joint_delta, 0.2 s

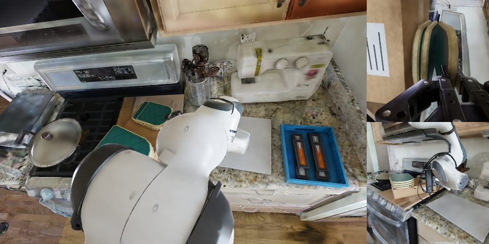R joints -38 27 13 -122 82 103 -58, 589 -4 181, 43 89 -15, 6 14 99, 15. Camera 142 -205 847, 53 16 -83, 7 -99 -15

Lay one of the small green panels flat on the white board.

R504489499492500514515485
